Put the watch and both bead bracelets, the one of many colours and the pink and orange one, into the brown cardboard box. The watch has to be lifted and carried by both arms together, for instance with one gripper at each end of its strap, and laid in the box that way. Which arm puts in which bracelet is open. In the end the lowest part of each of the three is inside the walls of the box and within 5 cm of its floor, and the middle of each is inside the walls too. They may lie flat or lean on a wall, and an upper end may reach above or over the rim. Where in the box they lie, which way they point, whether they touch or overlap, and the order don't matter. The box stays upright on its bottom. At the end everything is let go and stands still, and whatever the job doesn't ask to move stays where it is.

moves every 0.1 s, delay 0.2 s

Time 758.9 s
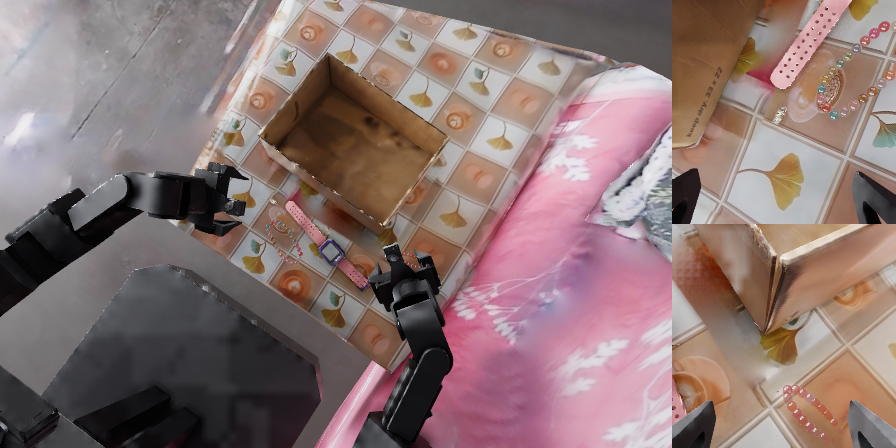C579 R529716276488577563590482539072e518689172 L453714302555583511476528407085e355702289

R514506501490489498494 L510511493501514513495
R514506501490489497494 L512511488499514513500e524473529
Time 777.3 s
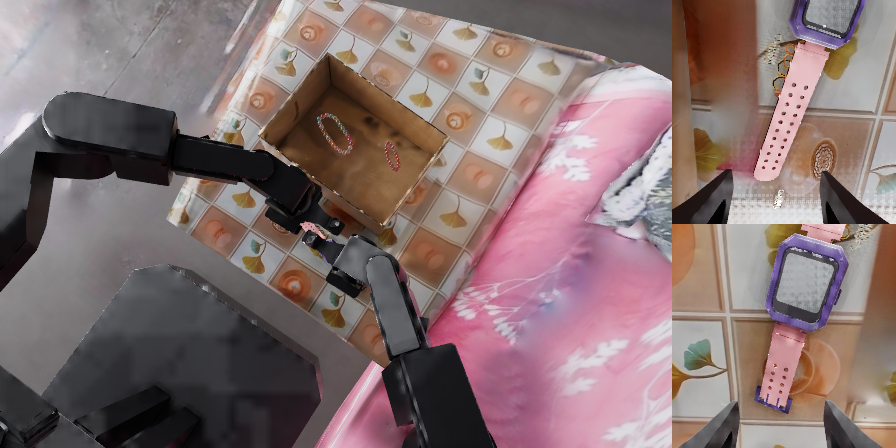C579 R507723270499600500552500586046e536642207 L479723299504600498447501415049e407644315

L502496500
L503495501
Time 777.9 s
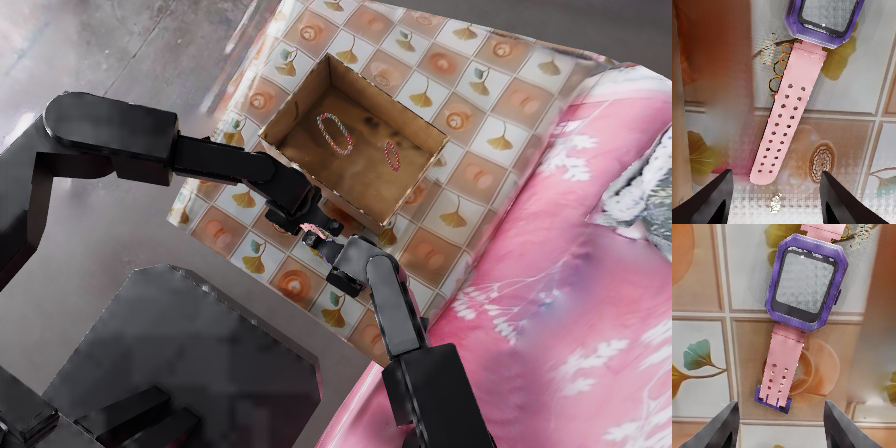C579 R507723270499600500552500586046e536642207 L479723299504600498447500415049e407644315

hold
R500504500 L500504500
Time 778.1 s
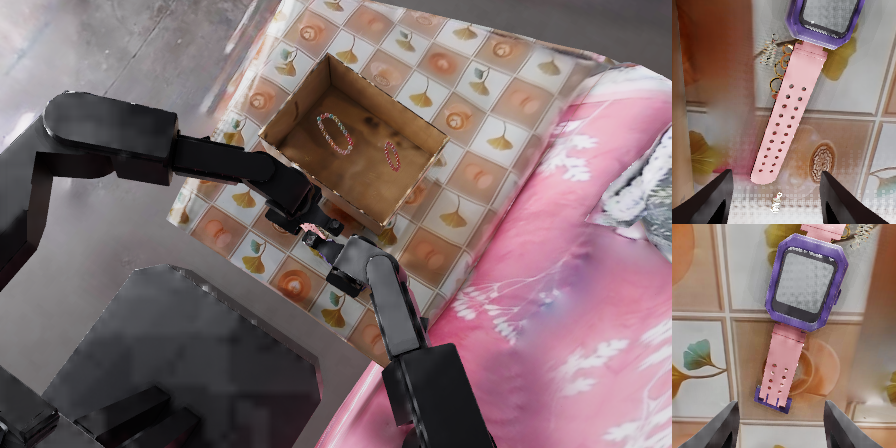C579 R507723270499600500552500586046e536642207 L479723299504600498447500415049e407643315

R500508500 L500507500
R499516499 L499516500
R499523499 L498525500
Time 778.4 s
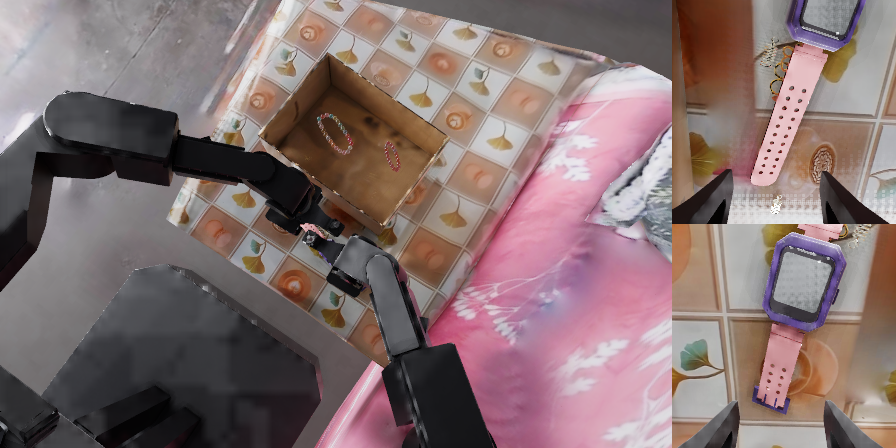C579 R507724270500600501552500586046e536643208 L479723299504600498448500415049e408643315

R499524499 L496529499
R500522498 L494531497
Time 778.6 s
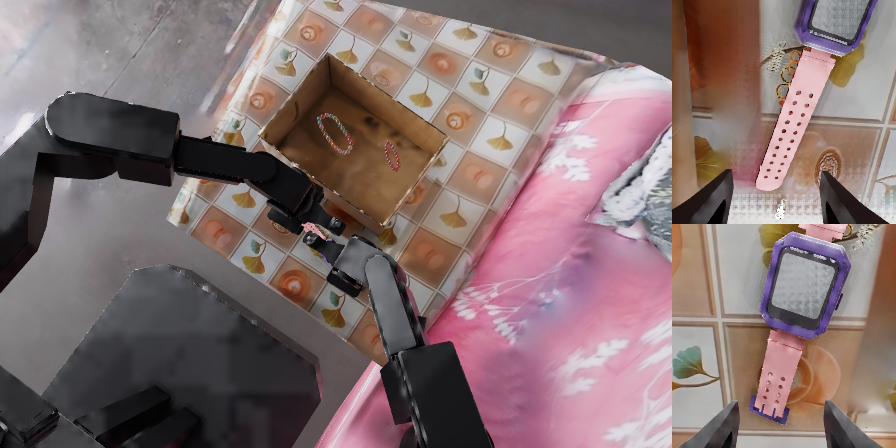C579 R507727271500600501551499586046e535644208 L480725300505600499448502415049e408644314

R501516500 L496524497
R501513500 L497519498
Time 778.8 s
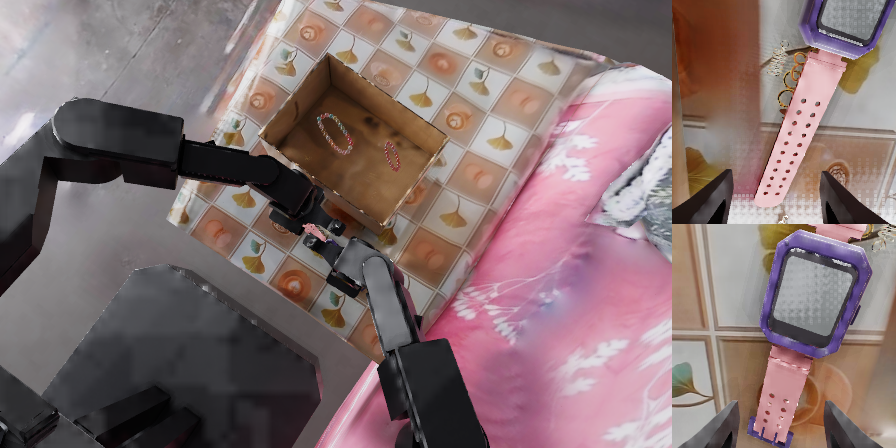C579 R507732270499600500551500586046e534646209 L480729300505600499448501415049e409646313

R500509500 L497514499
R499506500 L496512498
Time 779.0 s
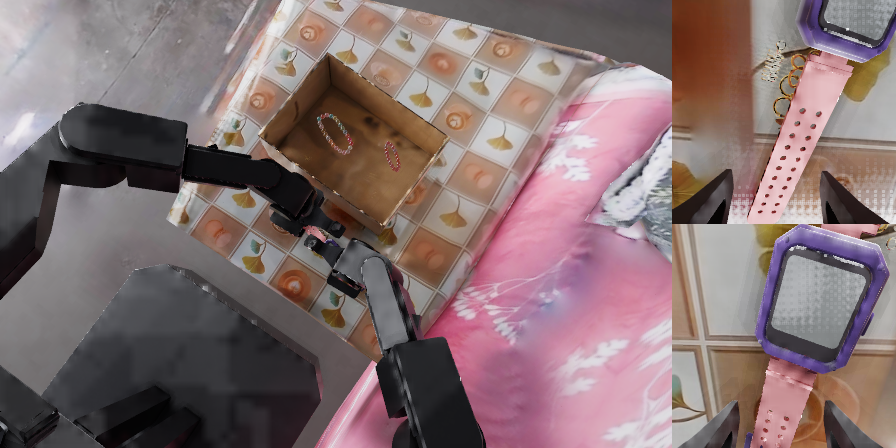C579 R507736270499600500551500586046e534648210 L480733300505600498448501415049e410648312

R500504499 L496512498
R500506499 L496512497
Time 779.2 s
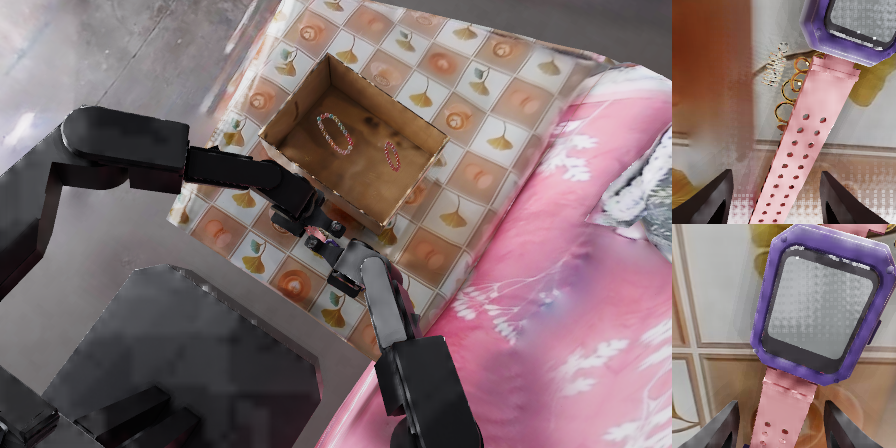C579 R507736270499600500552500586046e534649210 L480734300505600499448501414049e410649312

R500507499 L496511497
R500509499 L496511497
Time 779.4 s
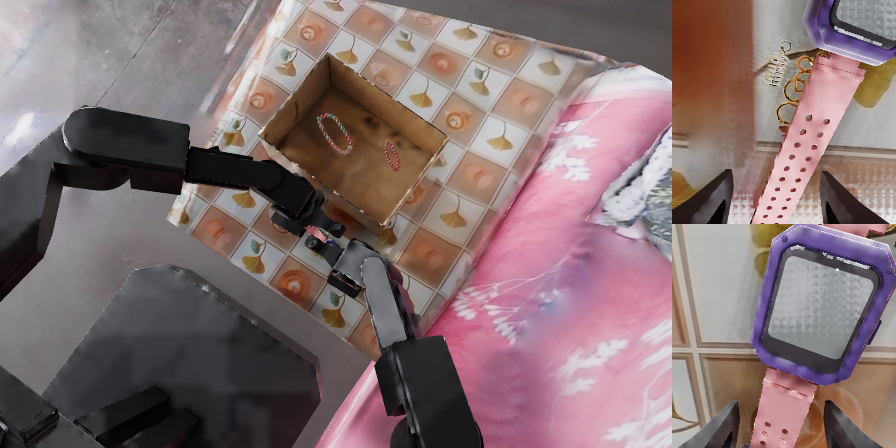C579 R507736270499600500551500586047e534649210 L480735300505600499448501414049e411649312

R499507499 L497507498
R500505498 L496504497
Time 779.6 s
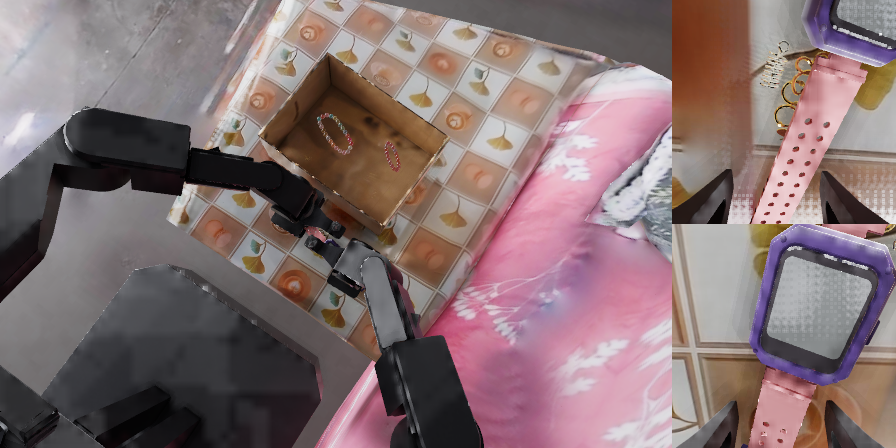C579 R507736270499600501551500586048e534649210 L480736300505600499448501414049e411650312

R499505498499501500490 L496504497500500501489
R499505499499501500490 L497504496500500501489
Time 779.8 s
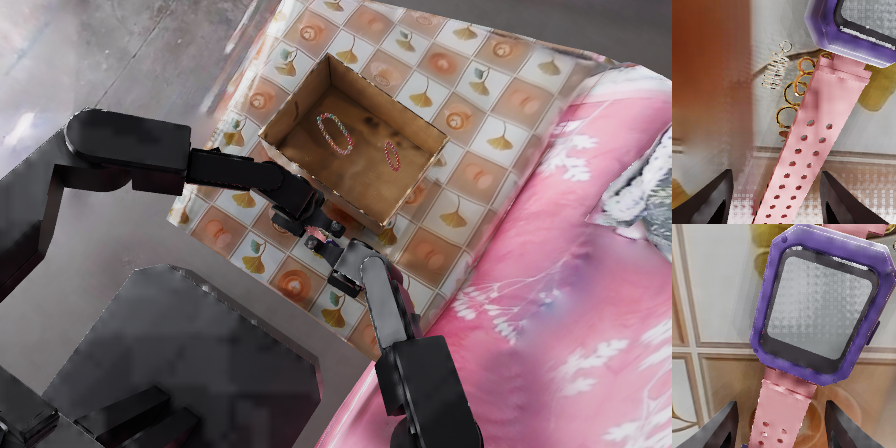C579 R507736270499600501551500586048e534649210 L480736300505600499448501414049e411650312

R500505499499501500494 L497504497499500501494
R500504499 L497504497
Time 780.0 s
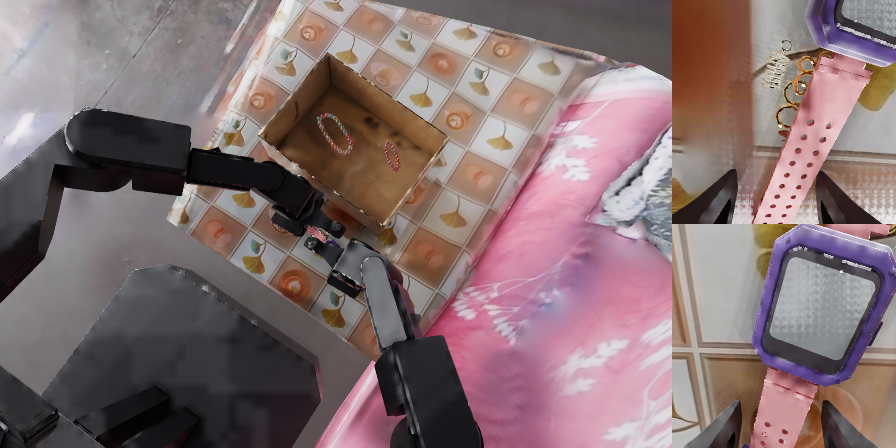C579 R507736270499600500551500586040e534649210 L480736300505600499448501414040e411650312

R500504499 L497504497
R500504499 L497504496
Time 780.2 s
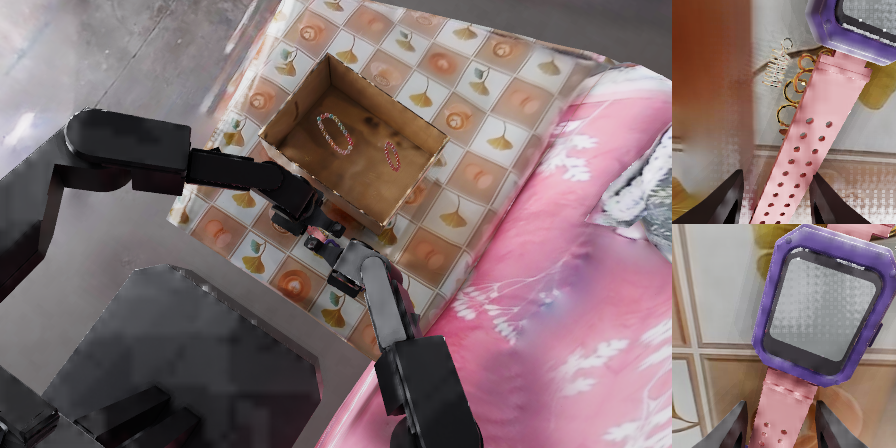C579 R507736270500600500550500586037e534649210 L480736300504600499448501414037e411650312

R500504499500501501482 L497504497499500501482
R500504499500501501482 L497503498500500501482
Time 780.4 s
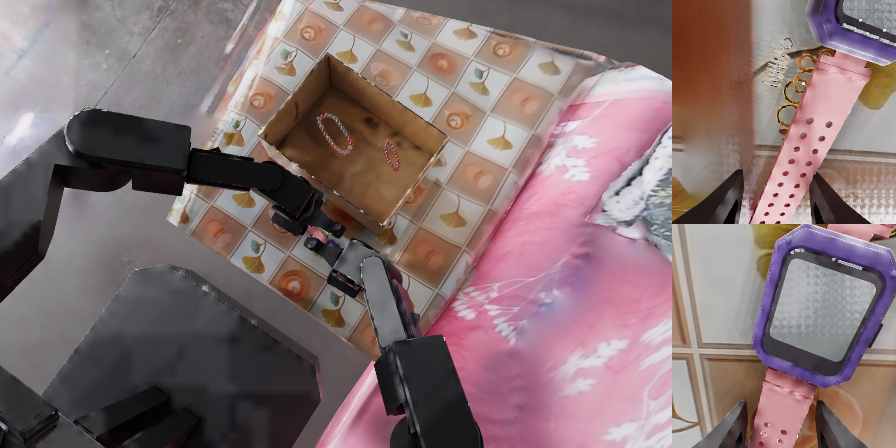C579 R507736270500600500550500586037e533649210 L480736300504600499448501414037e411650312

R501504498499501500490 L498503499500500500489
R499503496499500500493 L499503499499500500492
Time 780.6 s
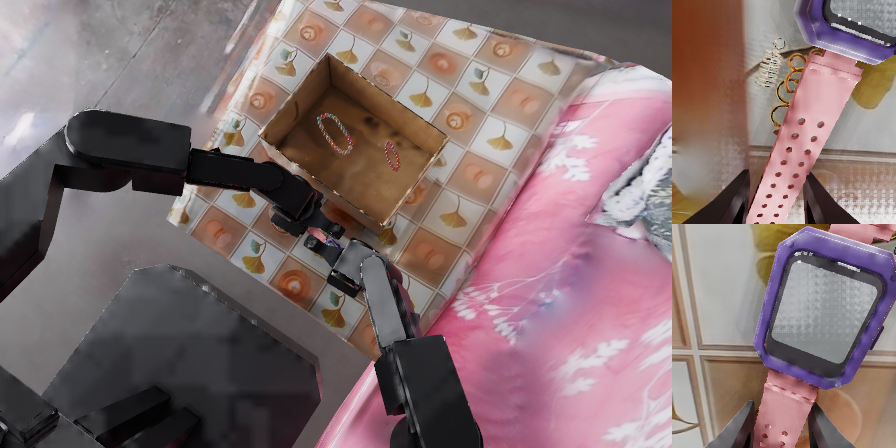C579 R507736271499600501551500586028e533649210 L479736300504600499448501415028e411650312

R499503497499500500494 L499503500500499500492
R499503497499500501494 L499503499500499500492
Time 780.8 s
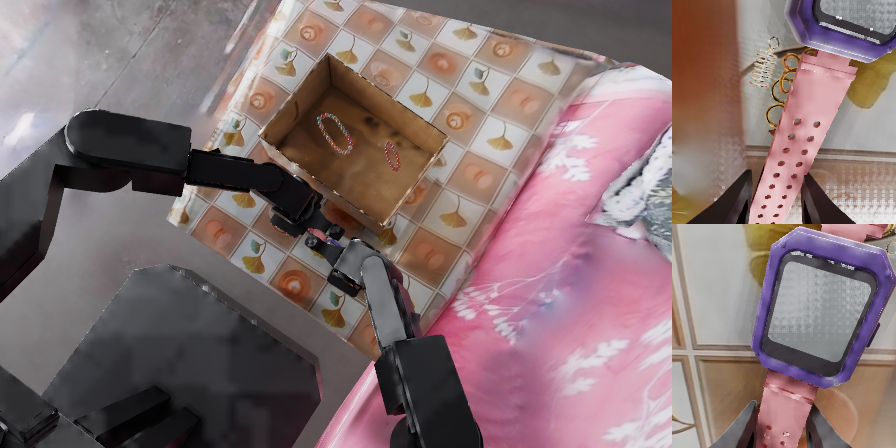C579 R507736271499600501551499586026e533649210 L479736299503600499448501415027e411650312

R498500497499500501504 L499499499
R499496497 L499495499
R499489497 L499489501
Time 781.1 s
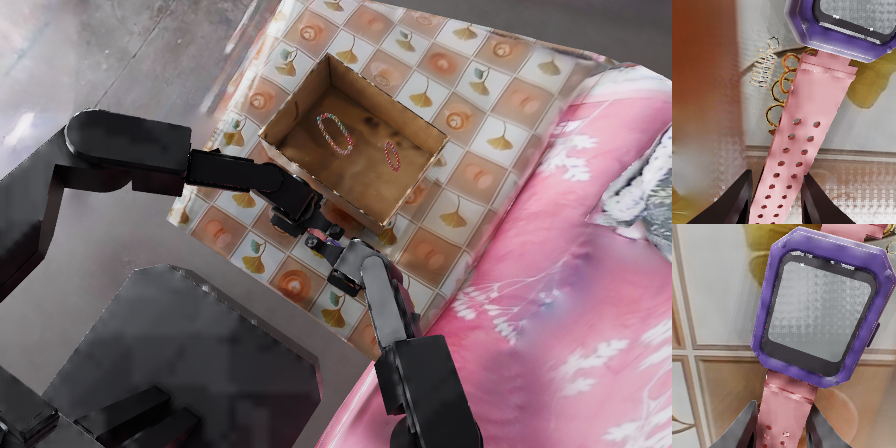C579 R507736271499600501551499586026e533649210 L479736299503600499448501415027e411650312

R498482498 L499482502
R498473499 L500473505
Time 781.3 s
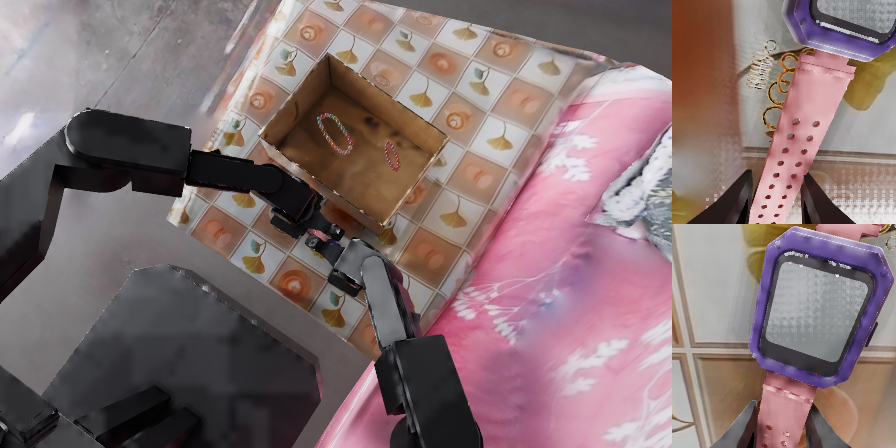C579 R507736271500600500552500586025e533649210 L479736298503600498448500415027e411650312

R498464501 L502463507e489484510
R500460502e507484487 L505460508e490482509
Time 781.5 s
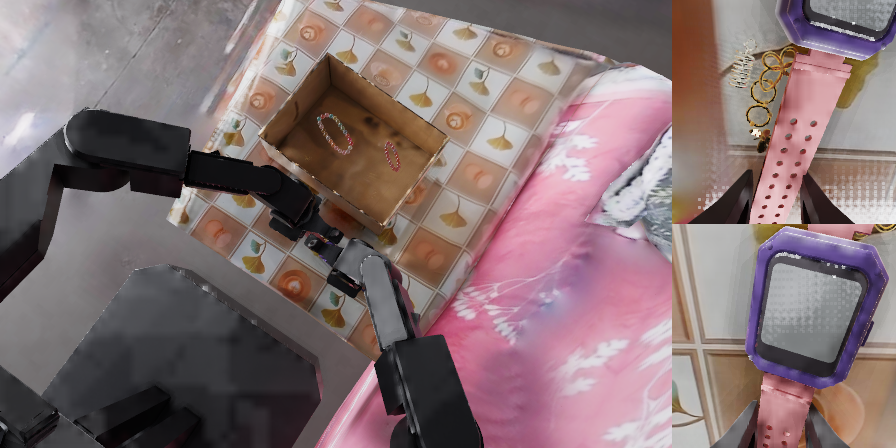C579 R507735270500600498552502585025e534648210 L478735297501600497448498415026e410650312

R499463500e507486487 L504462506
R497471501503500502500 L502470506
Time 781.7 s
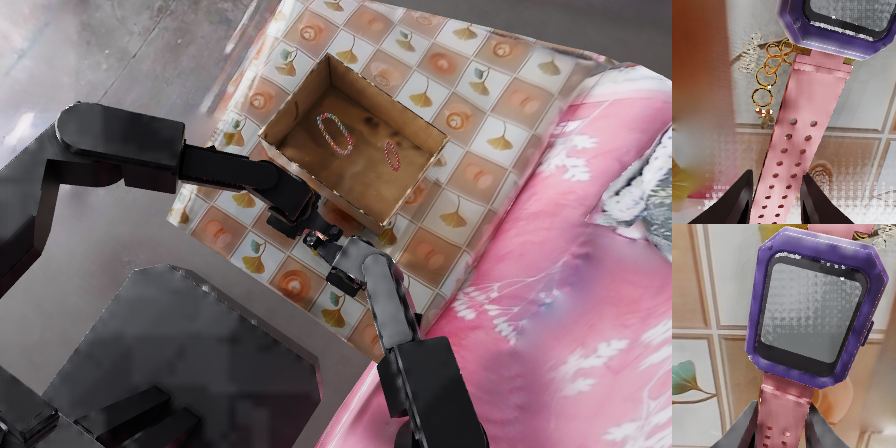C579 R507727270501600498552501586025e535645209 L478727298502600497448498414026e408647314

R498478500 L503477507
R498486500 L503484507
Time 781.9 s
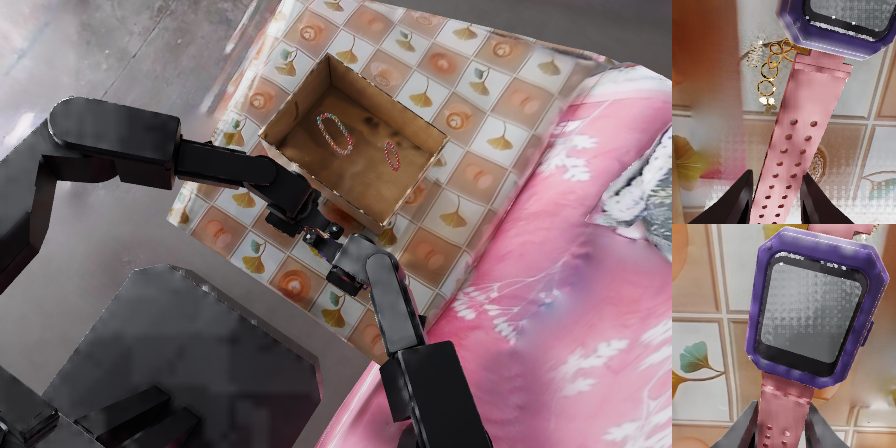C579 R507723270500600498552501585025e535643208 L478723298501600497448498415026e407645315

R498490499 L502488506
R498492499 L501490506
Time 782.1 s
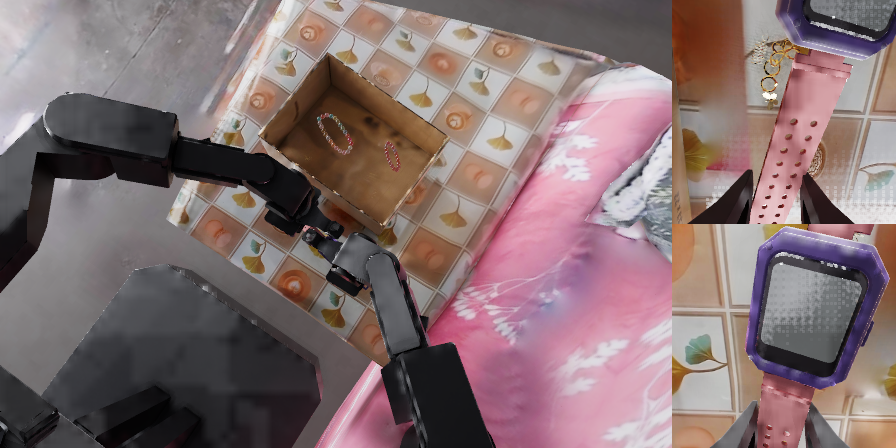C579 R507722270501600498552501585025e536642207 L478722298502600498448499415026e407644315

R498492499 L502490506
R498492499 L502490507
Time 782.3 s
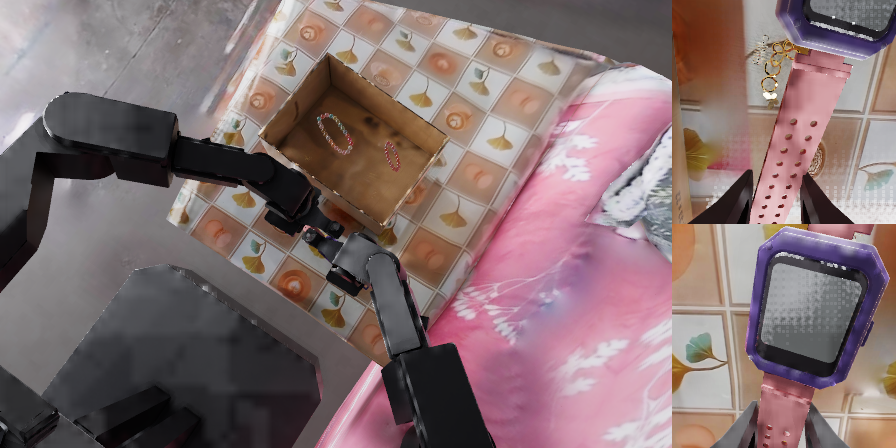C579 R507721270501600498552501585025e536642207 L478721298502600498448499415026e407644315

R498492499 L502490506
R498493499 L501492506
R498496499 L500495506
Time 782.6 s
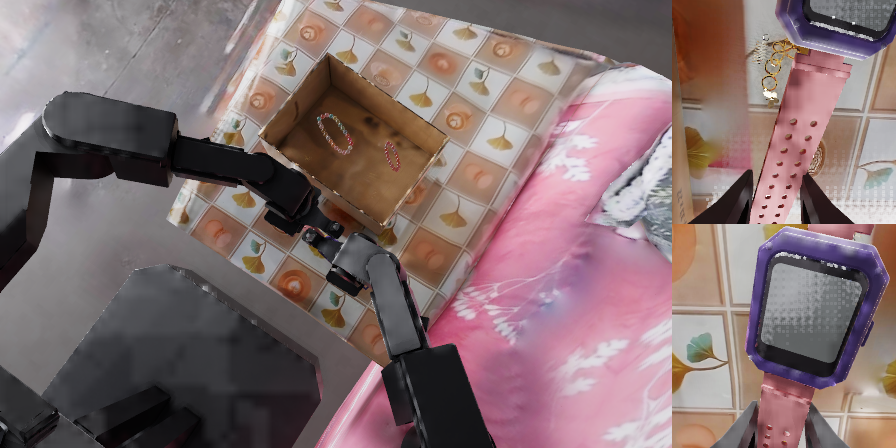C579 R507721270501600499552501585025e536642207 L478721298502600498447499415026e407643315

R498499499 L500498505
R498500499 L500499504
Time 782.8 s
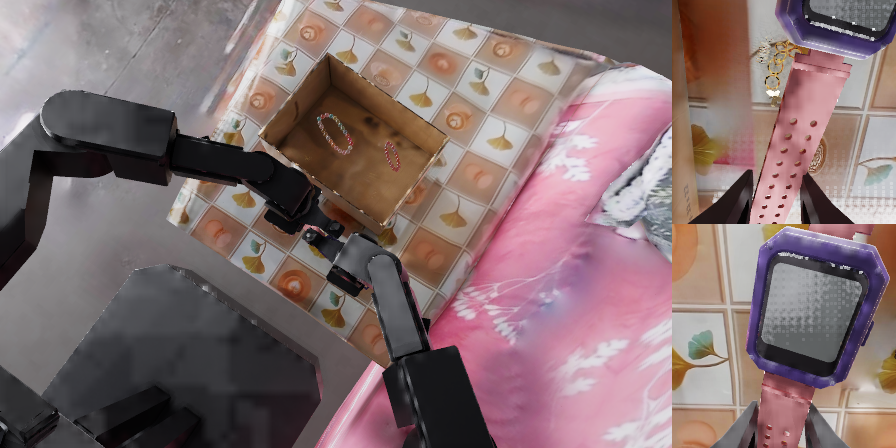C579 R507719270500600500552500585025e536641206 L479719298502600498447500415026e407643315

L500499503
L500499503
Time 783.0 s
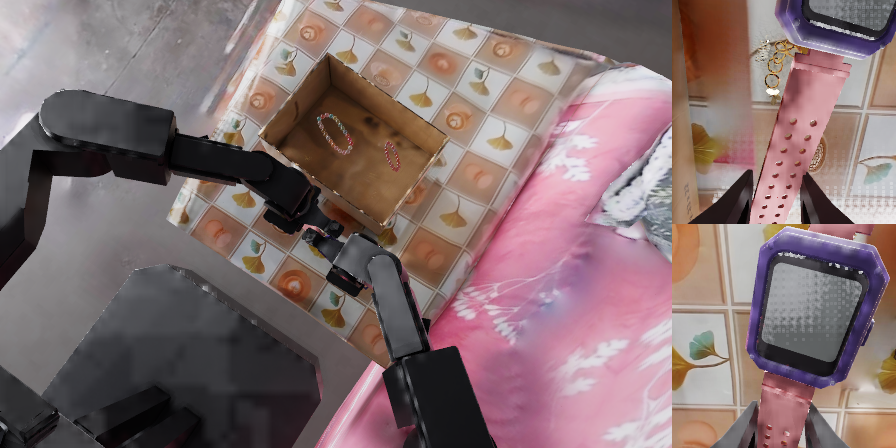C579 R507719270500600500552500585025e536641206 L479719298503600498447500415026e407642315

L500499503
L500499503
L500499503
L500500503
L500500502
L500501502
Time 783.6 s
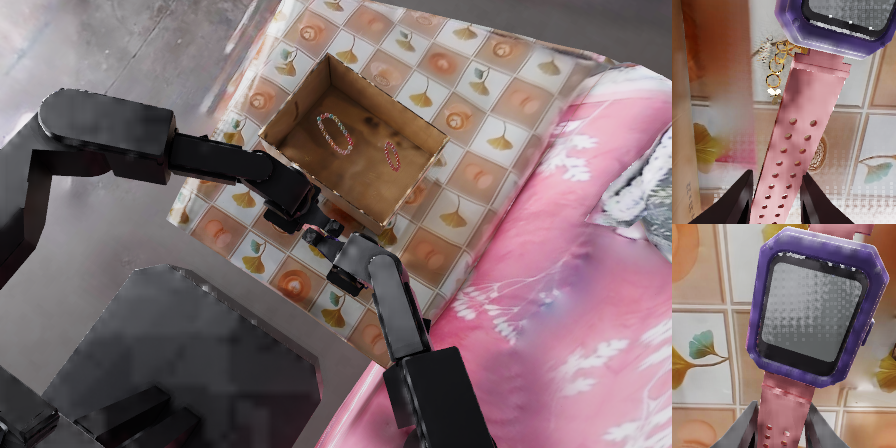C579 R507719271500600500552500585025e536641206 L479719298503600498447500415026e407642316

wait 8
R500496500 L500496502
R500492501 L500492502
R501482503501499499500 L501481506
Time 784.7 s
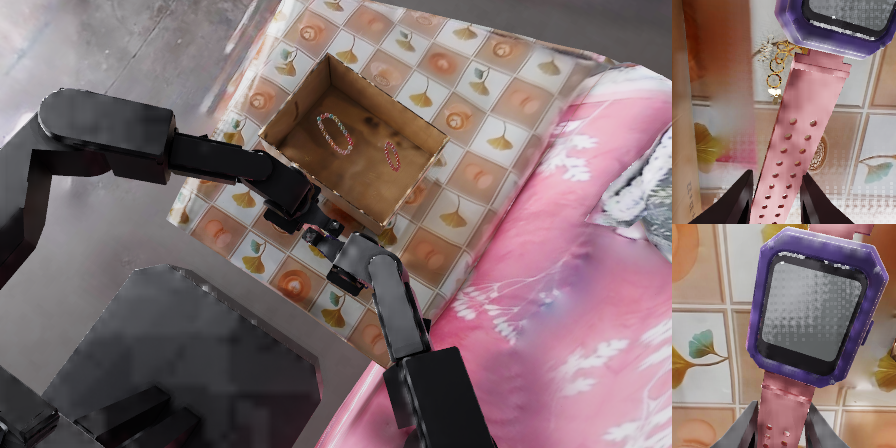C579 R507719270500600500552500585025e536641206 L479719298502600498447500415026e407642316

R501474506 L502472508502499498490
R504465514503498497500 L505462517504499496490e495468505
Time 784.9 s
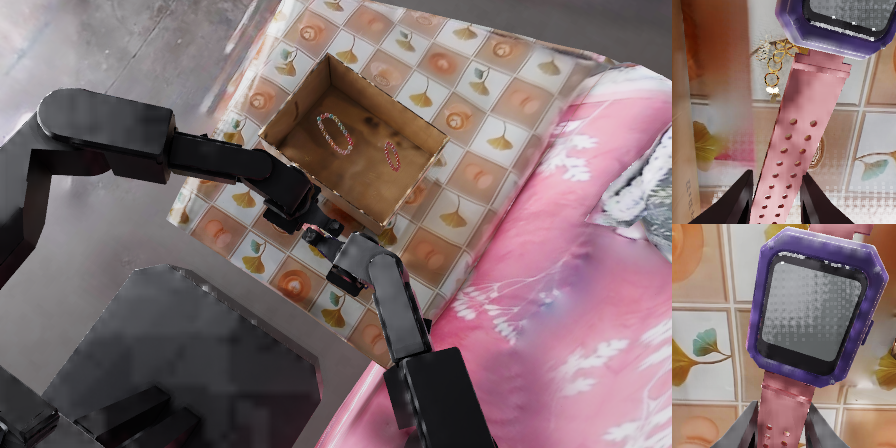C579 R507717270500600500552500585025e536640206 L478717298502600498447499415026e406641316

R506461521504498497500 L506457522505498496504e495463504
R510462534506497495500e495470518 L507459534508497495500
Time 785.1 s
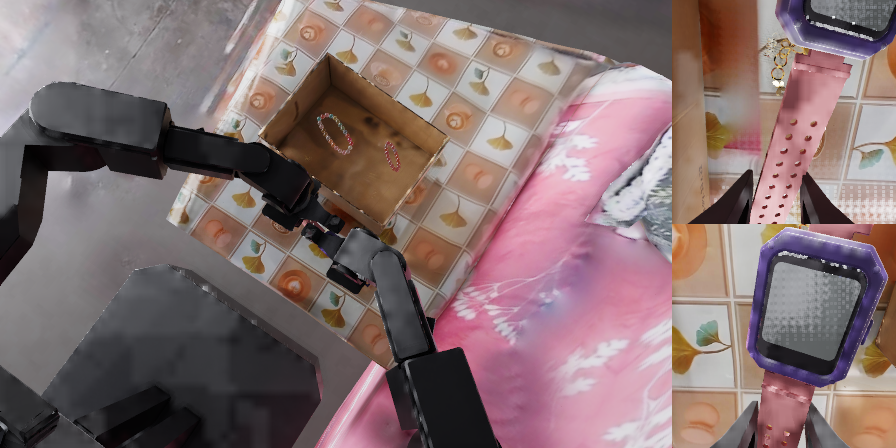C579 R508709273502600501551498586025e537635206 L479710300505600498448501415026e405636317

R512468544508497493500e491472527 L508466541509496494490
R512482545506497491500 L507479542508495494490
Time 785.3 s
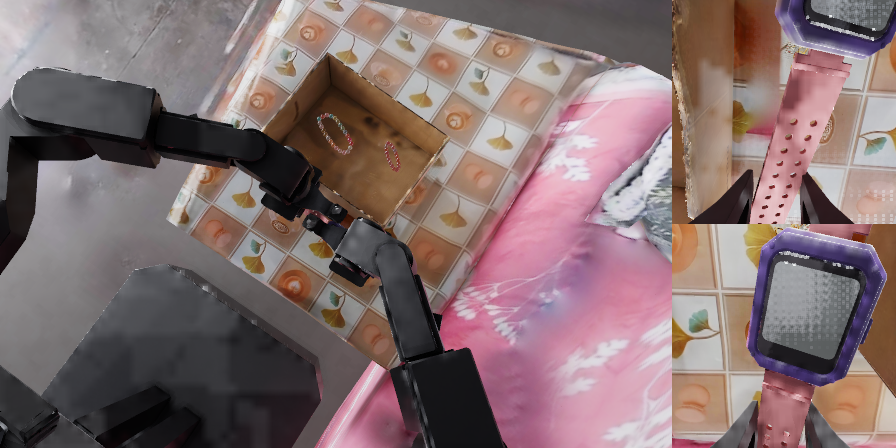C579 R510702276503600505550494586025e537631207 L481702304507600502448505415026e405631317

R511490542506497493500 L508487539508496494504
R512496538505498494500 L508492535507496495500
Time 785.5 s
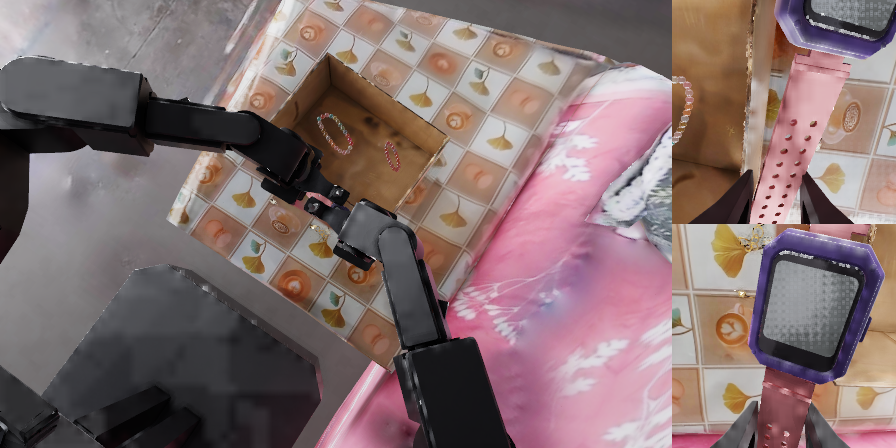C579 R513694287509599513546484587025e535626212 L483695313513599509451514414026e403626318

R512496539505498494500 L508492536507496495500
R512495542506499493500 L509490539508496494500
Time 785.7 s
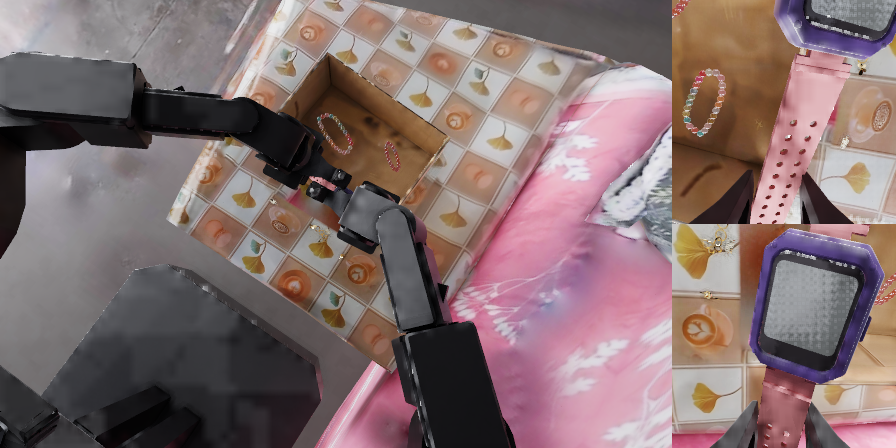C579 R515693291511598516544481587025e534625215 L484695317516598512453518414026e403625318

R512497541506499493500 L508491539508496494500
R507501526503500496500 L505495524505497497500
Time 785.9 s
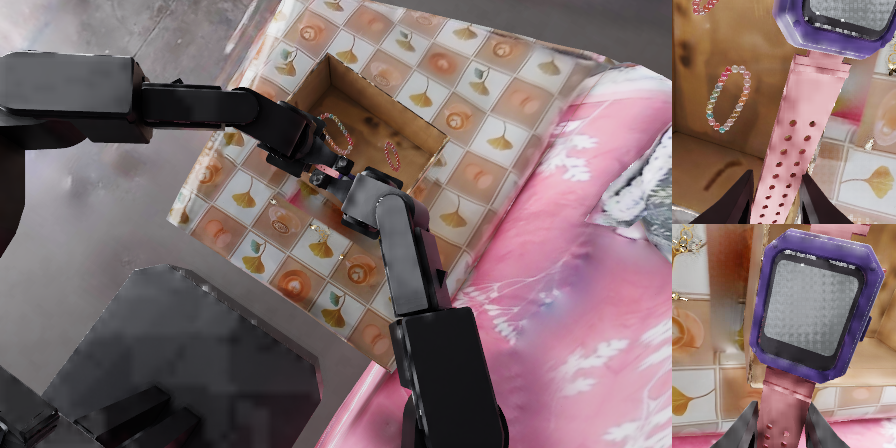C579 R518691300516596522541473587025e531624220 L487693326521596518456525414026e403624318

R508506525503500497500 L505500523505497497500
R512510532504499495500 L509503528507497495500
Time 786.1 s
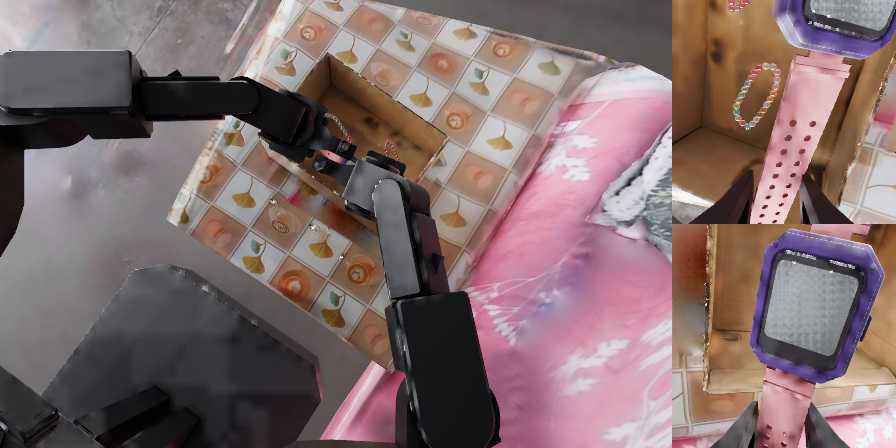C579 R519690306519595526538468587025e530624223 L488692331523595521459529414026e403624318

R512512538504500494500 L508507534507495496500
R511525531503500495500 L508519528506496497500
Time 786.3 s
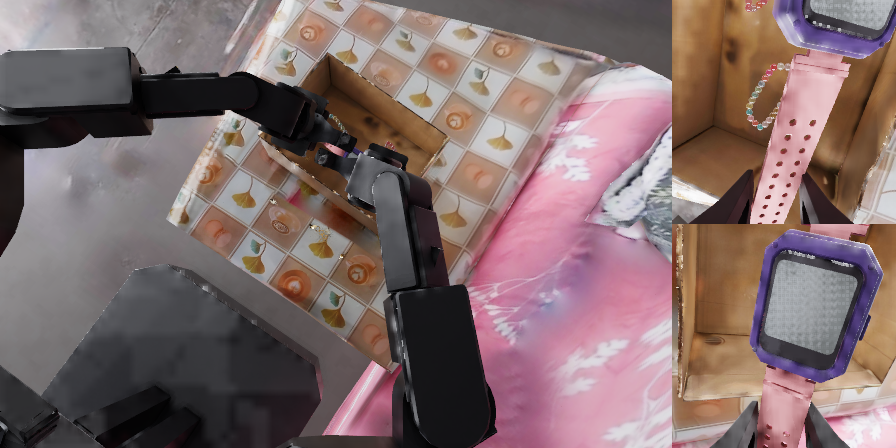C579 R520690310520593530536465586025e528624226 L489692335526593524460533414026e403624318

R512536524502501496500 L509530522505497497500
R510543517500502497500 L507536516504498499500
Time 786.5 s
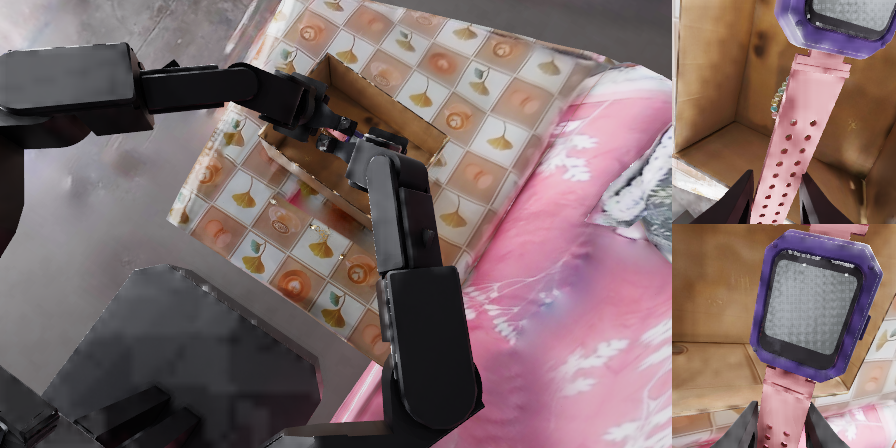C579 R522690318523591535533459585025e525625231 L490692342529591529464539415026e403624318

R507549510498502497500 L504539510502498500500
R507549506498502497500 L503540505
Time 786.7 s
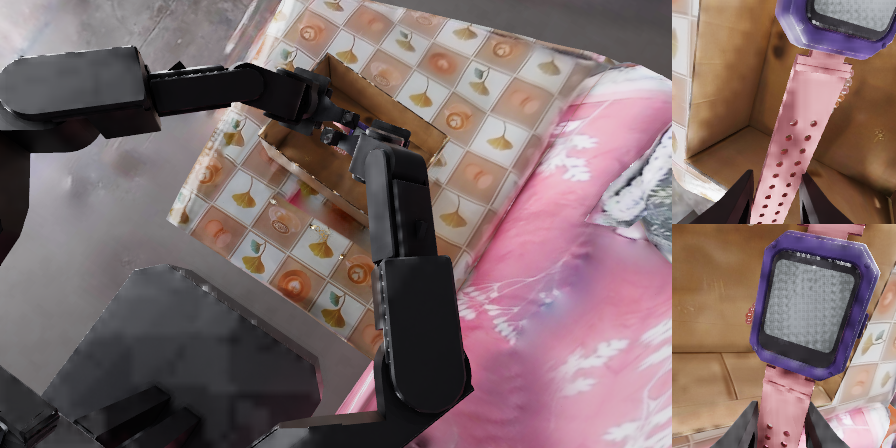C579 R524696324525589539531455584025e523628235 L492699348532589533467543416026e406628317

R508547502498502497500e490529511 L504538501502499501500
R506550498497502498500e490531509 L503540497e512528492
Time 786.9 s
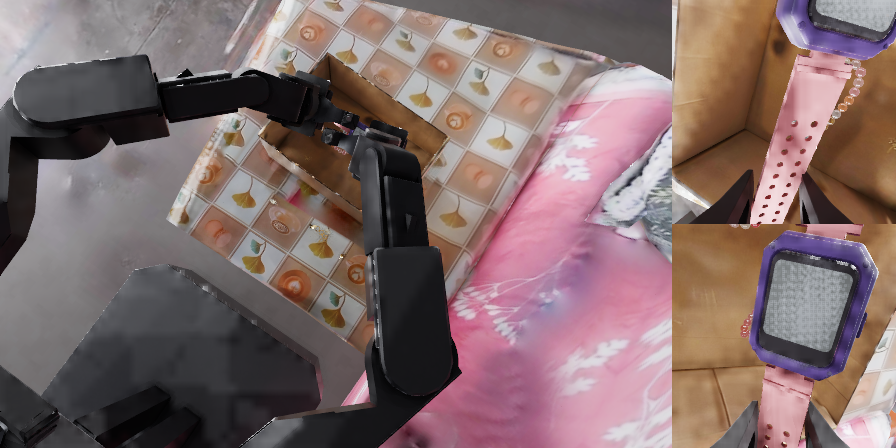C579 R524702326525588540530454583025e521631238 L492706350532588534469544416026e408632316

R503552496497503500500 L503540496e512529490
R506540495497503498500 L504529493
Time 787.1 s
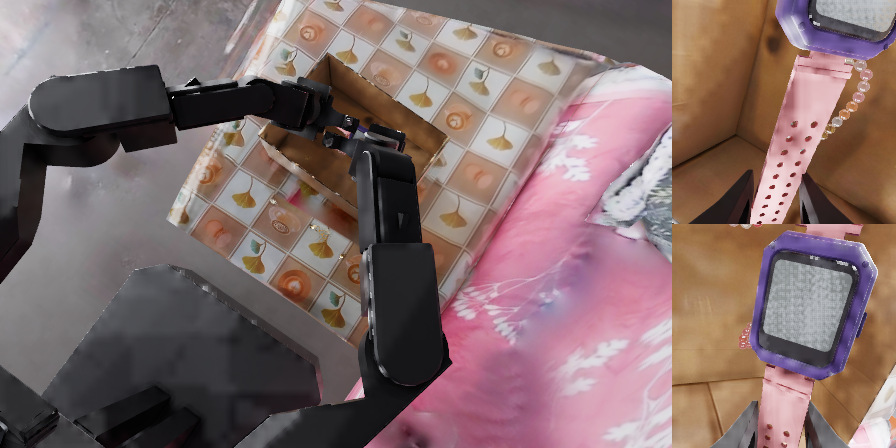C579 R524707327526588540529453584025e519634239 L492711350532588535469545416026e409636315

R507536494497503498500 L504525494
R509535496498502498500 L507523495
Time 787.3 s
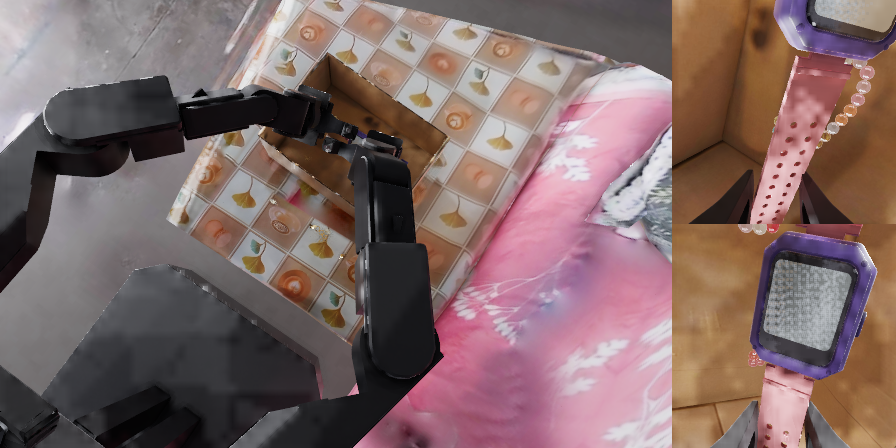C579 R523716327525588539530454584025e518639240 L491720350531588535469544416025e411641313

R508538495497502498500 L506526494
R506539492496503498500 L504527492
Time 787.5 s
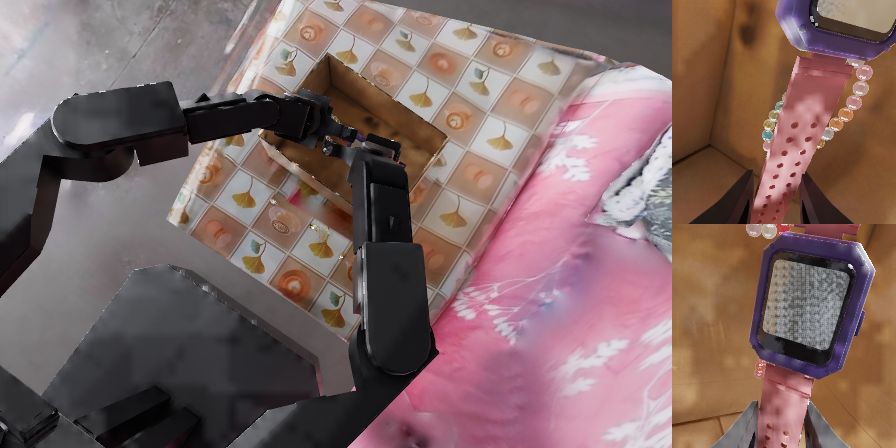C579 R524718327525588541530453583025e517641241 L492722351532588535470545416025e412643313

R506530492497503497500 L504518493
R507523494497502497500 L505510494
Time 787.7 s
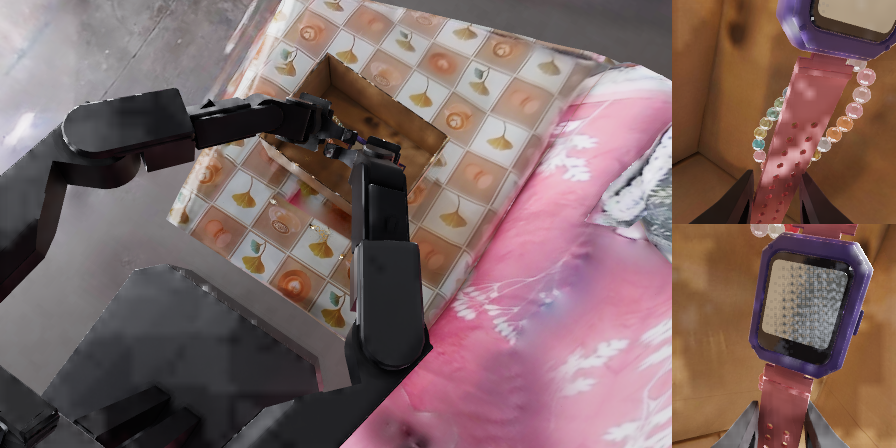C579 R524724327525588540530454583024e516643242 L492728351532588535470544416025e414646311

R507520494497502498500 L505507494
R507520494497502497500 L505507494
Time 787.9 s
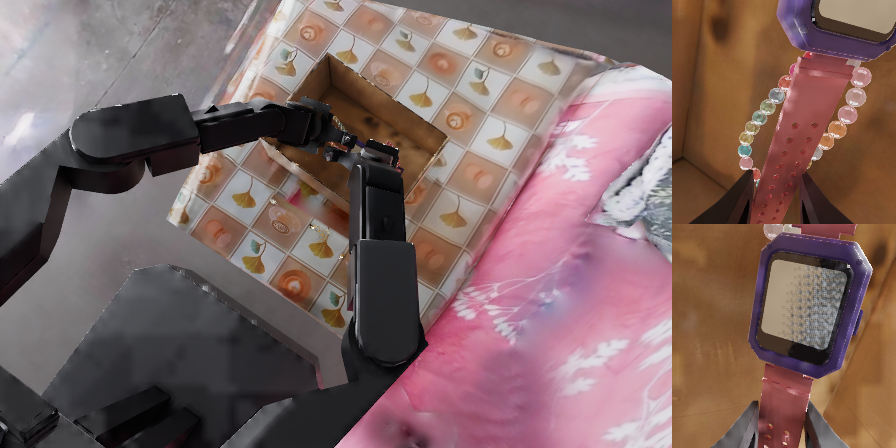C579 R524725327525588540530453583024e515645242 L492729351531588535470544415025e415647310

R507519492497502497515 L505506492500502501516
R507518491497502497515 L505505492500502501516
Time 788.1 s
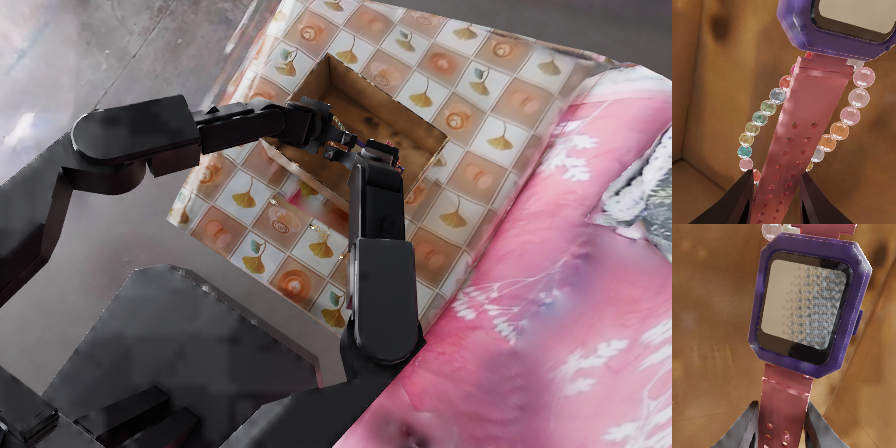C579 R524726328525588540530453583024e514645243 L492730351531588535470544415025e415647309

R508514494497502498511 L505504490500502501511
R510504500499502498500 L507506485499503501500
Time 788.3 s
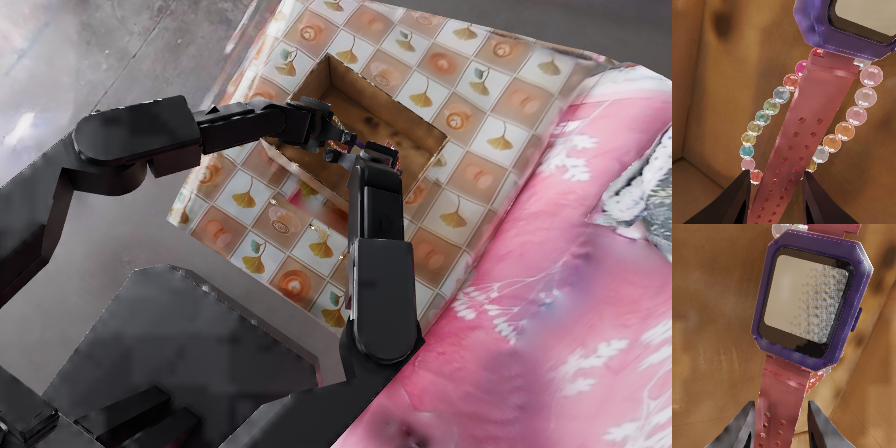C579 R523728326525589539530455584033e514646243 L491730352531588536471545415034e416648309

R512500503501503496500 L508506483499504501500
R511500503501503496500 L507506486499503501500
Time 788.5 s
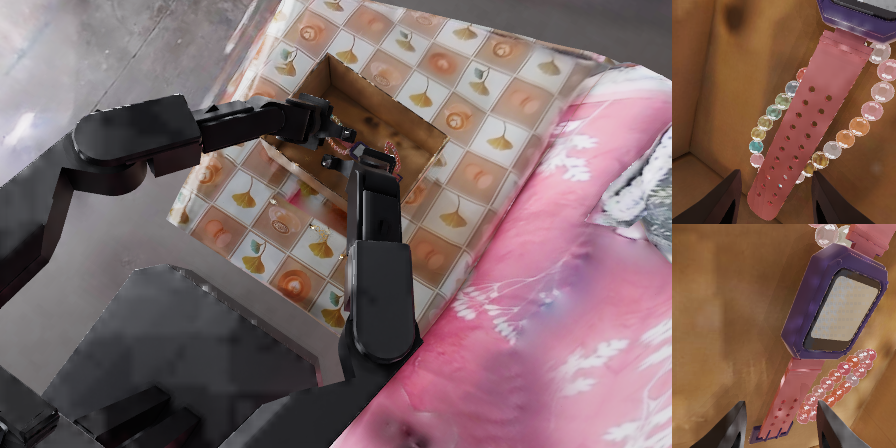C579 R522731324524590537530457585039e514647243 L491729354531587537473546415039e416647309

R506500502 L507505486499503501500
R504497501 L506500490
